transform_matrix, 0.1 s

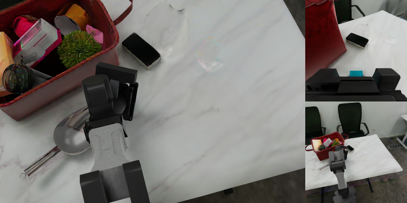R 356 -188 24, 48 -58 -66, -77 -64 1, 36. Camera 1 -33 959, 31 -22 -93, -58 -81 0
matrix: 0.429 -0.765 0.480 0.356 -0.500 -0.644 -0.579 -0.188 0.752 0.008 -0.659 0.024; gripper: 0.036

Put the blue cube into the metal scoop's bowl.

matrix: 0.424 -0.771 0.475 0.360 -0.504 -0.637 -0.583 -0.187 0.753 0.008 -0.658 0.027; gripper: 0.000
